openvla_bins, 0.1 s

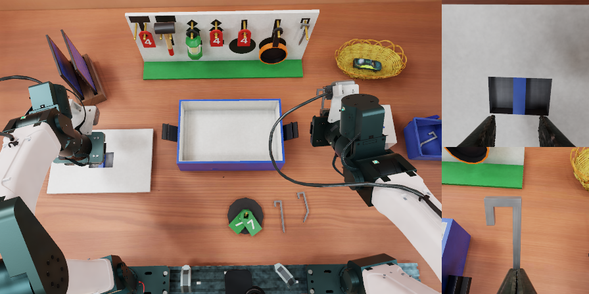R 228 -75 723, -6 -49 87, 100 -8 3, 4. L -299 16 764, -3 18 98, 100 -2 3, 33. Camera 795, -1 -32 -95

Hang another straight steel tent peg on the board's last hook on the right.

125 114 130 149 126 129 0 128 128 128 128 128 128 86
